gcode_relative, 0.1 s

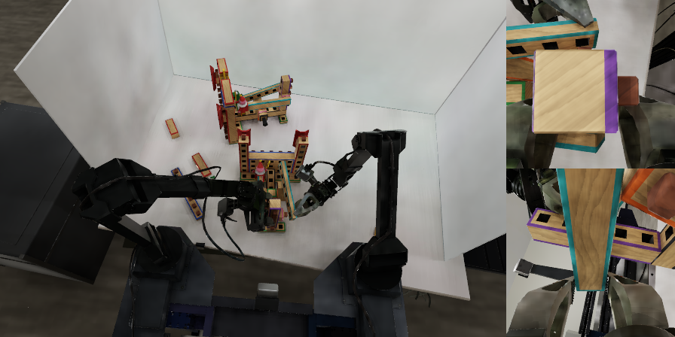R 155 -80 120, -68 73 11, 6 20 -98, 31. L 139 -7 130, 4 -50 -87, -100 -6 -1, 43. Camera -197 31 996, 50 3 -87, 7 -100 1

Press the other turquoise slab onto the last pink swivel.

T1 G91 G1 X-0.2 Y1.5 Z0.1 A-0.2 B0.0 C0.1 S0.0
T2 G91 G1 X0.0 Y0.0 Z0.0 A0.0 B0.0 C0.0 S0.0
